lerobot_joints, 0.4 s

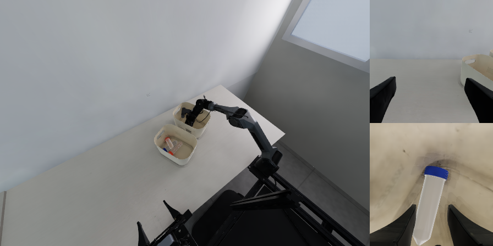R joints 6 145 -118 30 59 -52, 531 -156 37, 17 43 -89, 71 -68 -19, 45. L joints -2 3 -7 -2 15 5, 185 293 273, 99 -4 -11, -5 -100 -5, 99. Camera 115 205 840, 44 -37 -82, -64 -77 0
{"right_j1.pos": 5.5, "right_j2.pos": 144.8, "right_j3.pos": -117.9, "right_j4.pos": 30.2, "right_j5.pos": 58.6, "right_j6.pos": -52.0, "right_grip.pos": 45, "left_j1.pos": -2.4, "left_j2.pos": 2.8, "left_j3.pos": -7.3, "left_j4.pos": -1.8, "left_j5.pos": 14.7, "left_j6.pos": 5.0, "left_grip.pos": 100}

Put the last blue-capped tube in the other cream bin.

{"right_j1.pos": 5.7, "right_j2.pos": 146.2, "right_j3.pos": -117.7, "right_j4.pos": 30.8, "right_j5.pos": 58.0, "right_j6.pos": -52.4, "right_grip.pos": 51, "left_j1.pos": -2.4, "left_j2.pos": 2.8, "left_j3.pos": -7.3, "left_j4.pos": -1.8, "left_j5.pos": 14.7, "left_j6.pos": 5.0, "left_grip.pos": 100}
